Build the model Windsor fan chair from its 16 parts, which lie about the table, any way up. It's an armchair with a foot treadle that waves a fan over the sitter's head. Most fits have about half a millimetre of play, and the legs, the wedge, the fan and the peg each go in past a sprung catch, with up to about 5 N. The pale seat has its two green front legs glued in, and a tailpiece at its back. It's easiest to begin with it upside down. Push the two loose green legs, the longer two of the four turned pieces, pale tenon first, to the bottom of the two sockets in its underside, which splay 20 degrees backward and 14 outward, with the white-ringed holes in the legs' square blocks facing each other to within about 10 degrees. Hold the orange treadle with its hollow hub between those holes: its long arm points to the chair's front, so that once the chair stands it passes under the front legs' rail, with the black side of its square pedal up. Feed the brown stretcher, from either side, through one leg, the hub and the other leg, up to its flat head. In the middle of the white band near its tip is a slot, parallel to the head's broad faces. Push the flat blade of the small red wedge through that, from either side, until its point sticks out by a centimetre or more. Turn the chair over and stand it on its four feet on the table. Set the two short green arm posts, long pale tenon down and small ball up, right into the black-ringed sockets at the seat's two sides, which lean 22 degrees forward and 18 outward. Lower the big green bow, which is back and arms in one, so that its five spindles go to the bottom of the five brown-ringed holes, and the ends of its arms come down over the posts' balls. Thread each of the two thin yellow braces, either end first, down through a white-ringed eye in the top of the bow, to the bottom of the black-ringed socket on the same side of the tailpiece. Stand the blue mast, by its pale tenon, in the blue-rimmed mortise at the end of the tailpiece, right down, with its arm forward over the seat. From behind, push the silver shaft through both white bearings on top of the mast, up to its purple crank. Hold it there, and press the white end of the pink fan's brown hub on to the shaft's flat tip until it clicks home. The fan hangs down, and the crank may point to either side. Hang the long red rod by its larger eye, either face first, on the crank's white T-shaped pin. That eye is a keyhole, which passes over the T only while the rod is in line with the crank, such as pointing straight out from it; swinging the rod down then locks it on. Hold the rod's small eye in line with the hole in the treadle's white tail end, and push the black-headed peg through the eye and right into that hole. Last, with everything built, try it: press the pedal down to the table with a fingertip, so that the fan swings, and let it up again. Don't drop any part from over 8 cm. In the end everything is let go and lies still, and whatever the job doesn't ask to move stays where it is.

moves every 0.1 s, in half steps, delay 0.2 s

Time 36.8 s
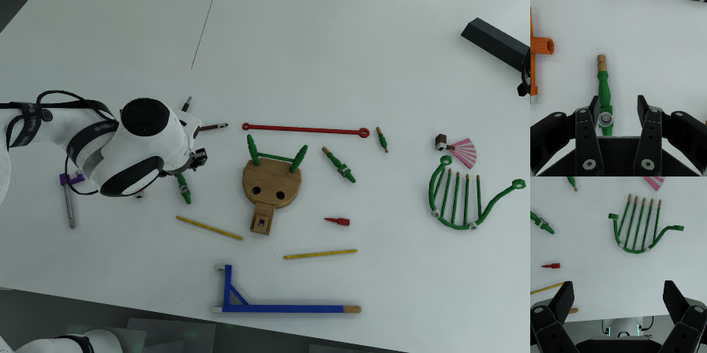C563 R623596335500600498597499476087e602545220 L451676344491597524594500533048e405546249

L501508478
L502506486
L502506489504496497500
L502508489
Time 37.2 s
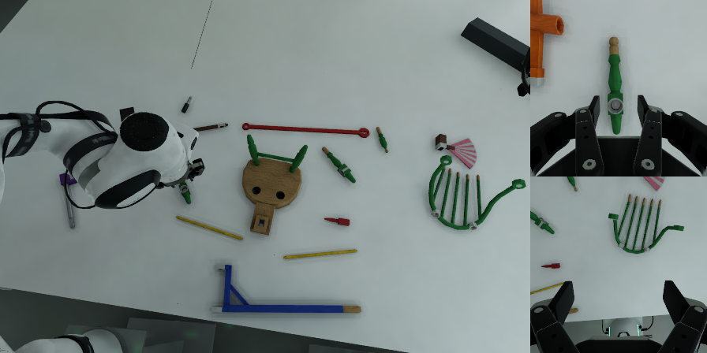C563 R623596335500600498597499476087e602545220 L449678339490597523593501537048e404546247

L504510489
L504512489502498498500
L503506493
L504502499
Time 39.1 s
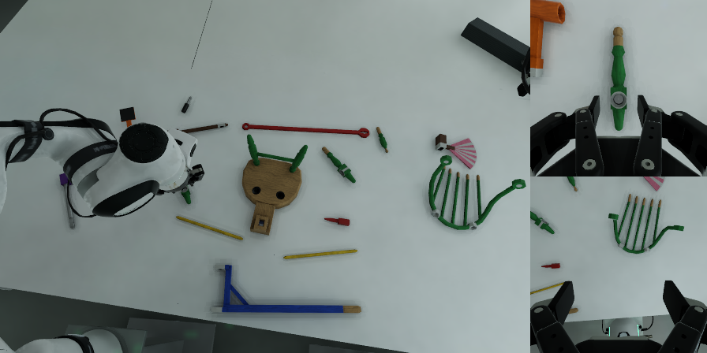C563 R623596335500600498597499476087e602545220 L449681336490597524592500539048e404546246

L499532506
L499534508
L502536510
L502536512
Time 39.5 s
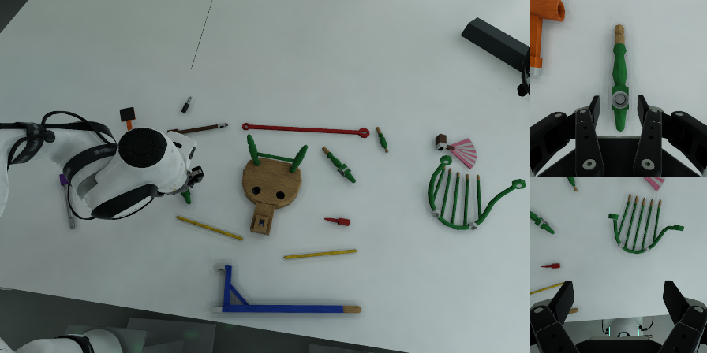C563 R623596335500600498597499476087e602545220 L449682336491597524592499539048e404546247

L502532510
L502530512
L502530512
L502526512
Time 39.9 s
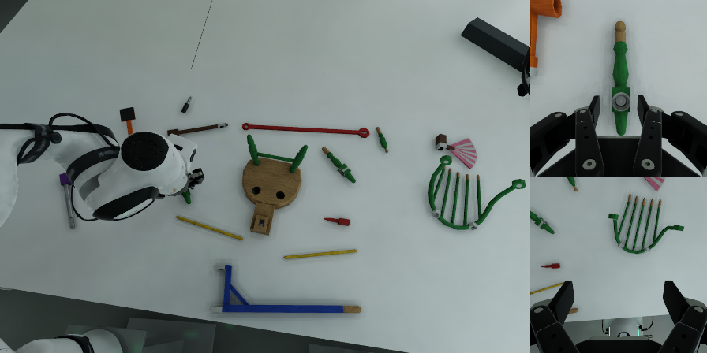C563 R623596335500600498597499476087e602545220 L449685336491597524592499539048e405546249

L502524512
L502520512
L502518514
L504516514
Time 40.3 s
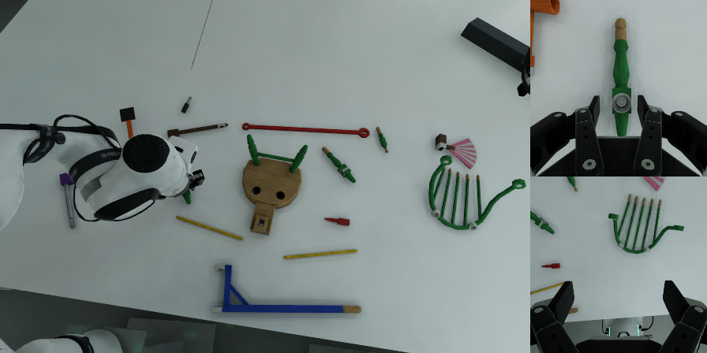C563 R623596335500600498597499476087e602545220 L449687336491597524592499539048e406547250

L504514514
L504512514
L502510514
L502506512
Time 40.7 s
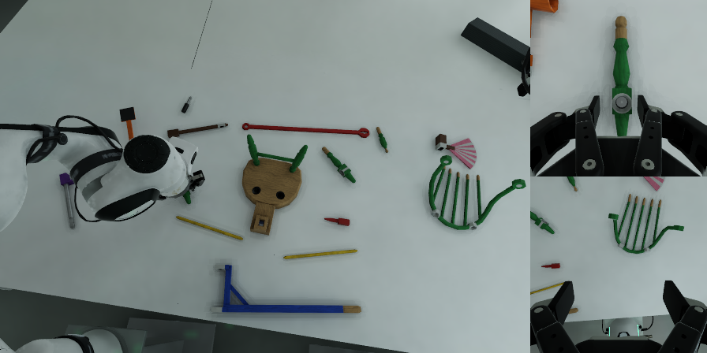C563 R623596335500600498597499476087e602545220 L449688336491597524592499539048e407547251

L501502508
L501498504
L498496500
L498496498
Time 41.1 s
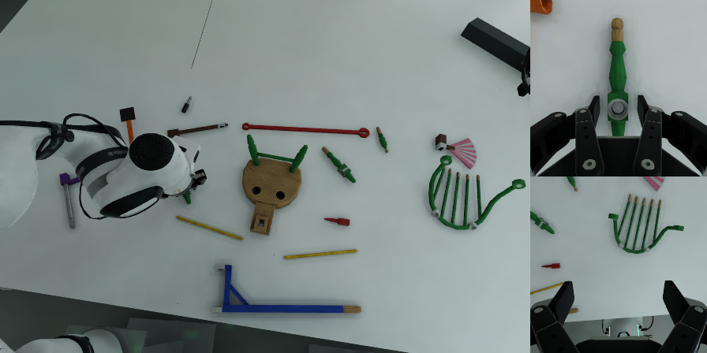C563 R623596335500600498597499476087e602545220 L449690337490597523592500539048e408548254

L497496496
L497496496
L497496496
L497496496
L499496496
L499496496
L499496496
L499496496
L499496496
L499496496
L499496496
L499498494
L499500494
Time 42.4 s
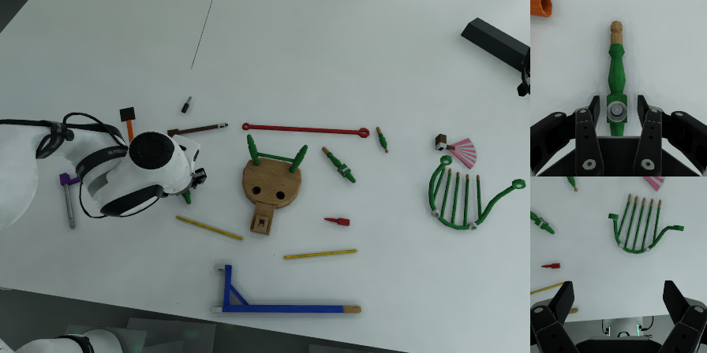C563 R623596335500600498597499476087e602545220 L449689338490597524592500539048e408548254

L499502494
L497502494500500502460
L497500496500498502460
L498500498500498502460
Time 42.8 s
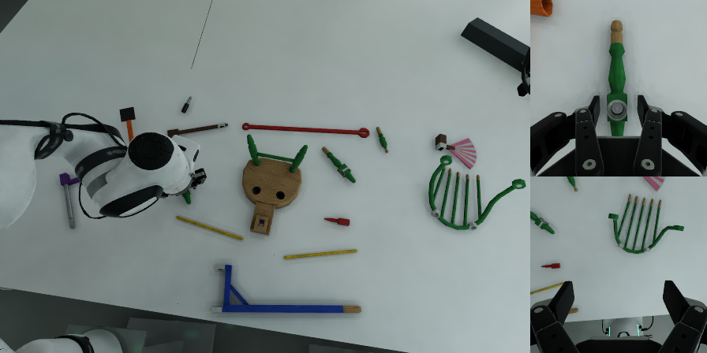C563 R623596335500600498597499476087e602545220 L449689338490597524592500539047e408548253

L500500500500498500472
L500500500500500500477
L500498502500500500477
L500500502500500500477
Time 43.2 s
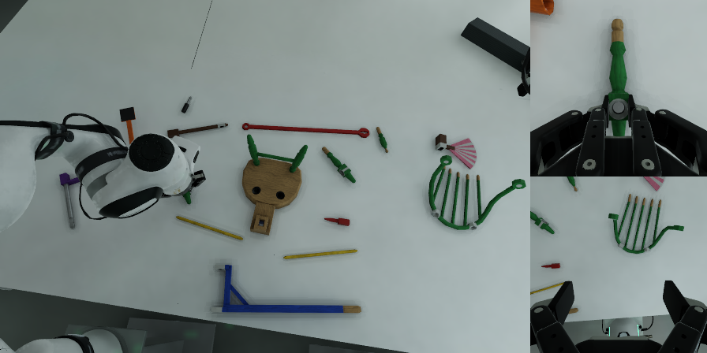C563 R623596335500600498597499476087e602545220 L449689337490597524592500539023e408548253

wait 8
L500492500
L500484500
L505464505500498498490
L510448511497498494490
L526436524493496481490
L540432536489494471490
